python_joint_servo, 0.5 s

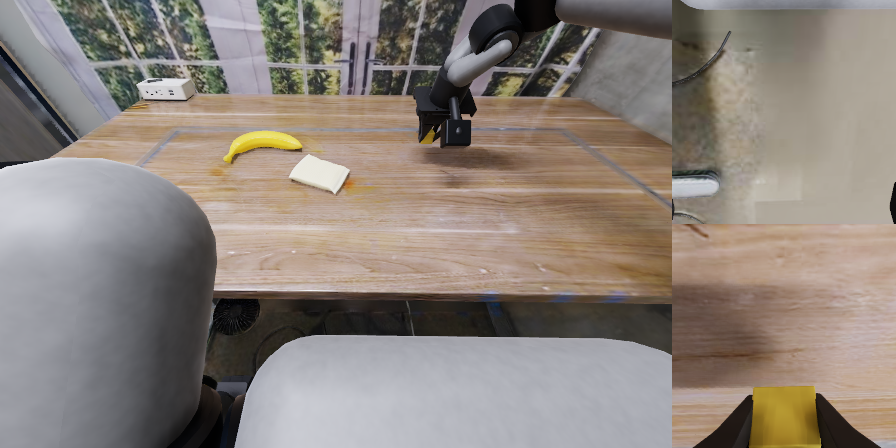R joints -91 41 -69 -78 -30 -57 -58, 550 -130 49, 31 1 -95, -1 100 1, 23. L joints -36 73 -111 -113 -2 36 -2, 105 272 -377, -3 1 -100, -100 -1 3, 89. Torso joints 427. Base. Camera 64 61 289, 69 0 -73, 1 -100 1
right.servo_j([-1.595, 0.717, -1.205, -1.368, -0.526, -0.988, -1.012])
right.gripper.move(0.023)
left.servo_j([-0.630, 1.276, -1.937, -1.976, -0.031, 0.622, -0.028])
left.gripper.move(0.089)
torso.move(0.427)
base.move(0.000, 0.000, 0.000)

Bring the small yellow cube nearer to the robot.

right.servo_j([-1.637, 0.964, -1.287, -1.666, -0.486, -0.879, -1.057])
right.gripper.move(0.018)
